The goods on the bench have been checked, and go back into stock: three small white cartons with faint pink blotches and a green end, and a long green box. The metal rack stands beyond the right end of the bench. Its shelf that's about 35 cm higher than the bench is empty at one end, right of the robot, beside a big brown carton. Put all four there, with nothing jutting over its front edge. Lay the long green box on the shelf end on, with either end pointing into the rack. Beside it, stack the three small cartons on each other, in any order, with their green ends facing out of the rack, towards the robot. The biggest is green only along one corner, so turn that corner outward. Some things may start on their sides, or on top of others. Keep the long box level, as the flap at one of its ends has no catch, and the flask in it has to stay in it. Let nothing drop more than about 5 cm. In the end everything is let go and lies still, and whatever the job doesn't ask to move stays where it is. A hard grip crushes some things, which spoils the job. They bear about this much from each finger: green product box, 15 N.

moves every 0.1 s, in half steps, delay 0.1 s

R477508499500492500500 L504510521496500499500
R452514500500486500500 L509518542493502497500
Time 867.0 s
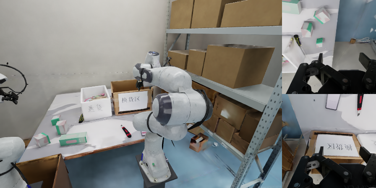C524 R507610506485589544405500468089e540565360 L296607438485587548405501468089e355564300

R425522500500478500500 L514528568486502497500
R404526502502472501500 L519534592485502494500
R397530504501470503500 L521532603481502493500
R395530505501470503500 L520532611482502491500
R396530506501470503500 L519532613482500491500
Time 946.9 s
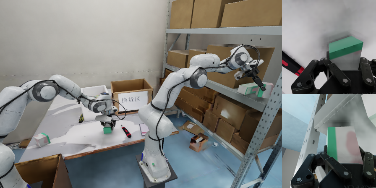C524 R717596475554576464550506587071e573565448 L430701495500600500402500521058e368572416

R507526525514498497490
R504526523514498497490
R504526523514498497490
R504526523514498497490
R502520522514498497490
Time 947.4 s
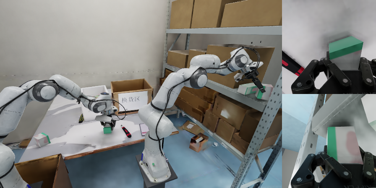C524 R717600475554576464549506587071e573565448 L430701495500600500402500521058e368572416

R500514522512498496490
R500508522512500496490
R500504522512500496490
R500502522512500496490
R500502522512500496490
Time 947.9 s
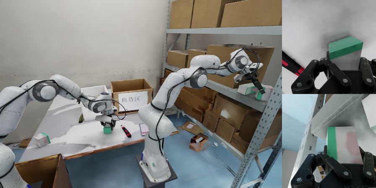C524 R718601475555576465549505587071e573565448 L430701495500600500402500521058e368572416

R496504520512498498490
R494504515509498499490
R493502508
R490500503
R491500501
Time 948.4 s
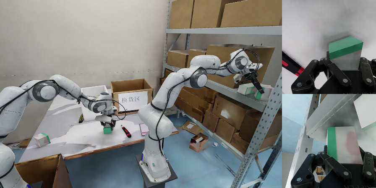C524 R718601478556577469549500587071e573564448 L430701495500600500402500521058e368572416

R494500500
R496500500
hold
hold
hold
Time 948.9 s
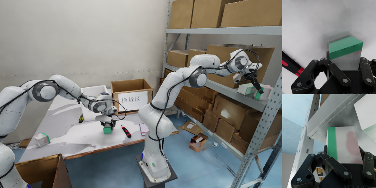C524 R717601478556577469549500587071e572563447 L430701495500600500402500521058e368572416

hold
R502498501500500500518
R502498501500500500518
R502498501500500500518
R502500501500500500513
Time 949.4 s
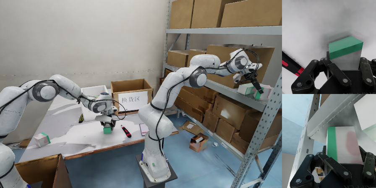C524 R717601478556577469549499587089e572563447 L430701495500600500402500521058e368572416

R503502499
R503504499
R502504501
R502504501
R502504501
R502504501
R502504501
R489486506
R477470514
R454440524
R432414531
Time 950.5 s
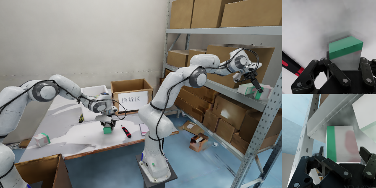C524 R716599479556577470548499588089e570562447 L430701495500600500402500521058e368572416

R404394530
R388386526
R377390517
R371398509
R382416500494504500500
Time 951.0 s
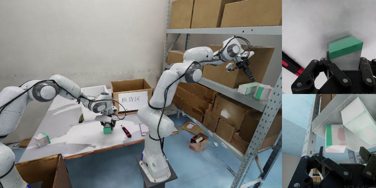C524 R699579488556578472547498588089e561555446 L430701495500600500402500521058e368572416

R395430494494504500500
R427458488494504498500
R457482483494506498500
R480498479494506498500
R491504479493506497500
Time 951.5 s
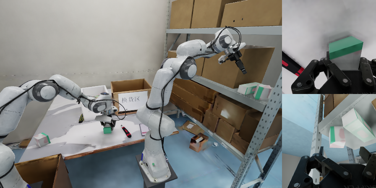C524 R687570489555579472547498588089e553549443 L430701495500600500402500521058e368572416

R493500480493506497500
R494496483493504495500
R492494488
R490494492
R491494496
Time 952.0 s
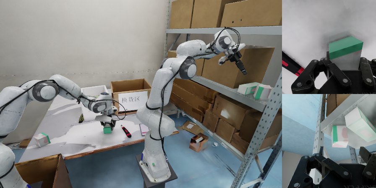C524 R687571487556577469549500587089e552549443 L430701495500600500402500521058e368572416

R494496498
hold
hold
R502504501
R504502501
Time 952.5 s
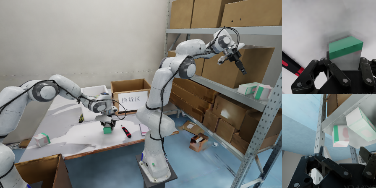C524 R685570487556577469549500587089e551548442 L430701495500600500402500521058e368572416

hold
R504500501
R504498501
R504498501
R504498501
R504498501
R481506510500496500500 L500500500500502500531
R459512520500492500500 L500500500500502500531
R434522530500486500500 L500500500500502500531
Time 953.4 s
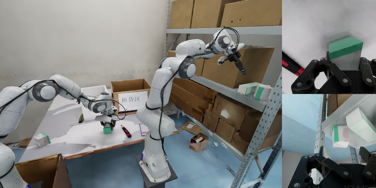C524 R684571488556577469548500588089e549547441 L430701495500600500402500521066e368572416

R413526534501482498500 L500500500500502500523
R404528530501480498500 L500502500500502500510
R397530525503478499500
R398532523503478499500
R399532522503478499500
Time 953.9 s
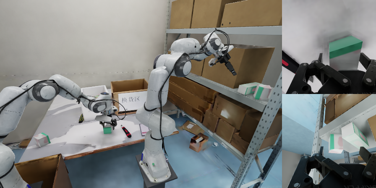C524 R670575496560576475538501592089e540543435 L430701495500600500402500521088e368572416

R419526515501482498500
R420526515501482498500
R422528518501482496500
R415530524503482497500
R428524518503484497500
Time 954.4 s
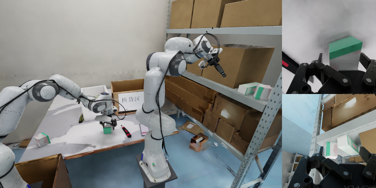C524 R655580501563576481528501596089e531539427 L430701495500600500402500522088e368572416

R426522518503484499500 L499486502
R423522519503482497500 L499472502
R417524523503482497500 L499456502
R431520517503484497500 L500456500
R426520518501484496500 L493440495497498501500
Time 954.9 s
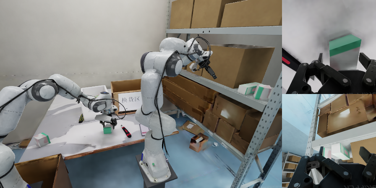C524 R641585507565575488518501598089e524538420 L431697496501600501402501522088e367570415

R425520519501484496500 L487428488
R417522523503482497500 L482416486495496502500
R431518517503484497500 L483426484495494502500
R431518517503484497500 L463436474495488502500
R429518517503484497500 L445446465494482500500
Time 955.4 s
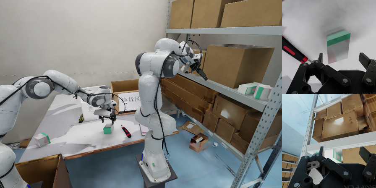C524 R627589512567574494508501600089e518538415 L428685497499600502402499521088e364565411

R420520522503482497500 L428450458494474500500
R432516518503486497500 L436458461494474500500
R429516515503484497500 L430462461494472498500
R427518516503484497500 L426468459494470498500
R420520517505482498500 L417472456496466499500
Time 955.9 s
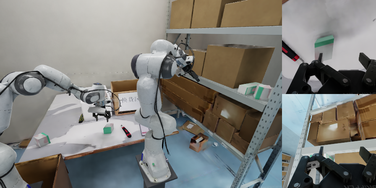C524 R613594518567574501497502600089e514539410 L416679493498600501401498511088e359557405

R433516512505484498500 L431476463497470497500
R429516510505484498500 L431478463500470496500
R427518509503484497500 L429480463500468496500
R418520512503482497500 L421482462500464496500
R432516509505484498500e489510459 L435482468500468496500
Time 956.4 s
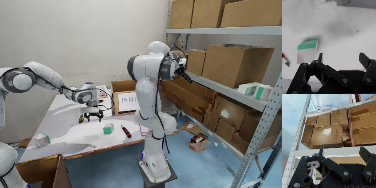C524 R599599522568573508487502599089e511540405 L401677488498600500400498495088e354551398

R429516506505484498500e488510454 L433482469500468496500
R427518505505484498500 L429482467500468496500
R419520504504482500500 L421482466500466496500
R434516504505484498500 L437484470500470494500
R431516500505484498500 L435482469500468494500
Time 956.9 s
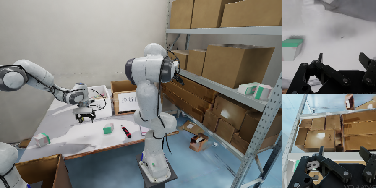C524 R584604524567573515476502597089e510541399 L386676483497600499402497481088e349547391

R427518499505484498500 L433482469500466494500
R418520499505482498500 L425482467500464496500
R430514498506484500500 L438482473502470494500
R429516495506484500500 L436482472502470494500
R425518493506484500500 L434482471502468494500
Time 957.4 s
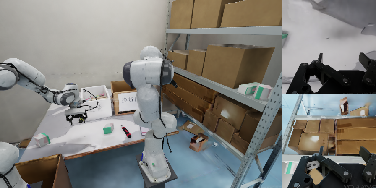C524 R570609525566572522466502594089e508543394 L372675478497600499406497466088e345543385

R414522493506482500500 L426482470502464494500
R428518492506486500500 L439482475502468494500
R426518490506486500500 L437480475502468494500
R423518488506484502500 L435480474502466494500
R414522489506482502500 L427480473502464494500
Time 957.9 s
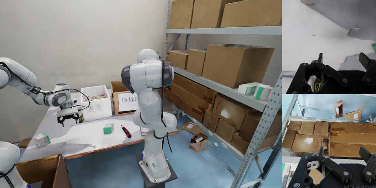C524 R557615525565570529457503590089e508545389 L357674474497600499412497452088e342541379

R427518488507486505500 L441480476502470494500
R424520485507486505500 L438480477502470494500
R421520481507486505500 L436480476502468494500
R411524479507484505500 L428480475502464494500
R424518480506486507500 L440482478502468494500
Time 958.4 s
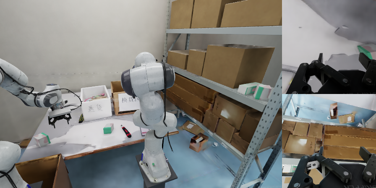C524 R542620523563569536448503585089e508547384 L342673469497600498421497439088e339540374

R423520477506486507500 L438482477502468494500
R421522477504486506500 L434480476504468495500
R413526476504484506500 L426480475504466495500
R425520478503488508500 L439480480504470495500
R424520476505486509500 L437480481504470495500
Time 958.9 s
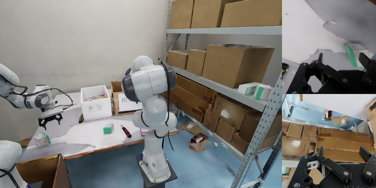C524 R528627520560568542439504579089e510549380 L328672464498600498431497428088e336539369

R422520473505486509500 L433480479503468497500
R413524469506484507500 L425480478503466497500
R427518473506488507500 L437482481503470497500
R426520470506488507500 L442482483503474497500
R424522469505486509500 L448482484503474499500
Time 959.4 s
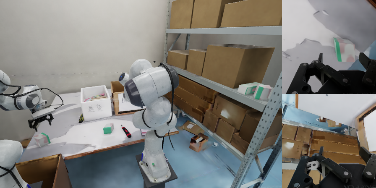C524 R515632516556567548432503574089e512550376 L315672460499600499442498418088e335539366

R415526466503484508500 L448482485503474499500
R428518471503488508500 L458482487503478499500
R427518468503488508500 L473482493503484499500
R425520467503488508500 L488484497502490501500
R416524462503486508500 L498484499500492500500
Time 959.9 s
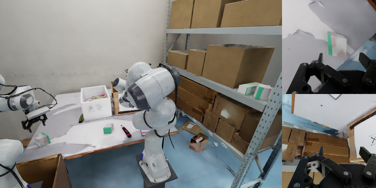C524 R502638511551567554426503567089e515551374 L308671458500600499450499414088e334539365

R429520467503488508500 L500484500500492500500
R425524466503488508500 L500484500500492500500
R424526465503486508500e520500497 L500484500500494500500
R414532461501486509500e518496503 L500486500
R425528467499488508500 L501488498
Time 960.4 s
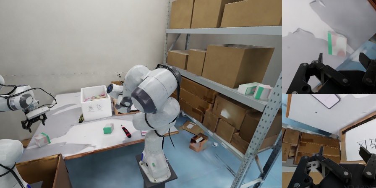C524 R490643505547565560420502560089e517552373 L308670458500600500452500413088e334539364

R421534466497488507500 L500492500
R415540464494488509500
R404548459494486509500
R415544464492490510500 L503502503
R412544462492490510500 L503502503
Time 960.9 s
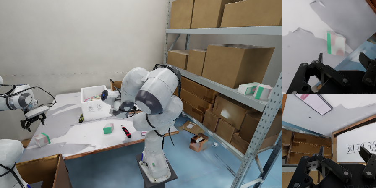C524 R479648499541563566414501552089e518551374 L307669458500600499452499412088e334538363

R405544462492490510500 L502502505
R395546460492488510500 L500502504
R407540464493490508500 L499502504
R407540464491490507500 L497504501
R405540464491488507500 L497504501
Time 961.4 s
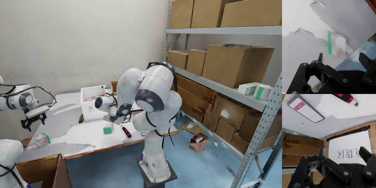C524 R466654492535562570410501544089e515550377 L308669458500600499452499412088e334538363

R396544463491488507500 L499504502
R411538470493490508500e462474558 L499504502
R408538472493490506500 L499504502
R404540472491488505500 L499504502
R397544467491488505500 L499504502
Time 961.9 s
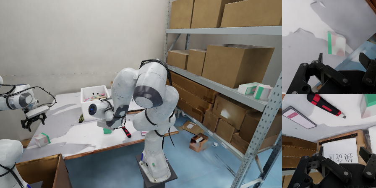C524 R454661485529562573407501536089e510548381 L308669458500600499452499412088e334538363

R410538472491490505500 L499504502
R408536472491490505500
R408534472491490505500
R409534470493490506500
R414530472493492506500
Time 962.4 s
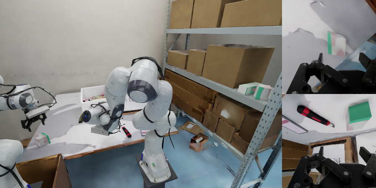C524 R441667480522562575404501527089e503546388 L308669458500600499452499412088e334539363

R433520479493496506500
R440514484494498504500e470498531
R447508487494498504500e473500524
R449506488496498505500
R451504489496498505500
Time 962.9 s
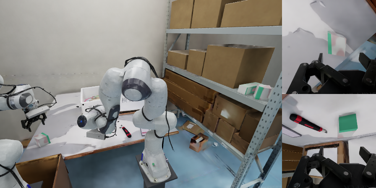C524 R433672476519563576403502523089e497547391 L308669458500600499452499412088e334539364

R454502490495498507500
R456502491495500507500
R457500494495500507500
R455502493495500507500
R459500494495500507500
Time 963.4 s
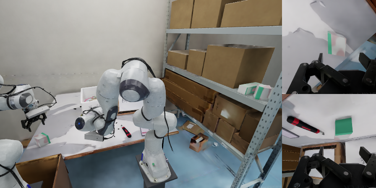C524 R430674474517563576402502521089e494548391 L308669458500600499452499412088e334539364

R463496496495500507500
R468494498497502507500
R470492499497502507500
R472492500497502507500
R472492500497502507500
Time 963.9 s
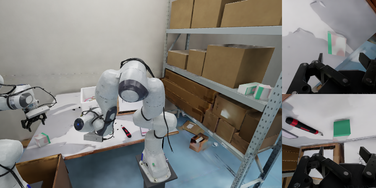C524 R429674474517563576402503520089e493548391 L308669458500600499452499412088e334539364

R474494500495502507500
R484498498496502505500
R493502497
R500504494
R503506493
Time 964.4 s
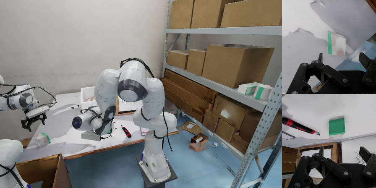C524 R425673474515564576402499520089e493548391 L308669458500600499452499412088e334539364

R504504495
R503504497
R503502499
hold
hold
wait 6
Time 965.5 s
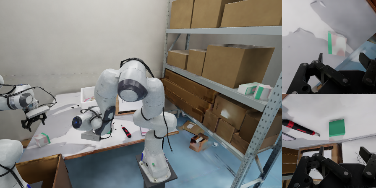C524 R425673474516564575402499521089e492548392 L308669458500600499452499412088e334539364

hold
R504518512 L500524500
R504536523 L500550500
R504556538 L499578497
R505566552 L498602499
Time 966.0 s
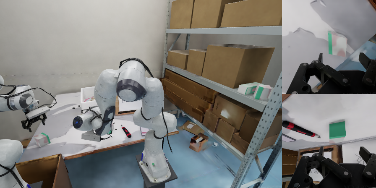C524 R426677474516567572402500521089e489549392 L308672458499600501452500412088e333539366

R504556555509498499500 L497598501
R505556567513498499500 L497600503
R504554571516498498500 L499594504
R501544561516498498500 L500574504
R499538560516498498500e426580444 L503564503
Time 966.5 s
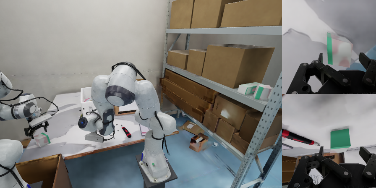C524 R428688482516570570402501521089e479555392 L307688458498600500452499412088e332541378

R495532554515498500500e432576449 L502554505
R494528552515498500500 L502546505
R494520543513496499500 L500534504
R493518538513498499500 L500530504
R492516536513498501500 L500526506
